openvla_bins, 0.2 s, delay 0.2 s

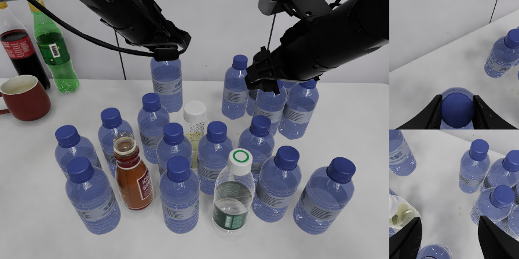R 115 -86 422, -29 10 95, 91 -29 31, 53. L -56 -153 486, 34 11 94, 86 37 -35, 29. Camera 440, 1 -72 -70

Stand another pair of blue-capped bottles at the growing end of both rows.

129 135 120 128 125 126 136 147 133 127 127 134 133 26
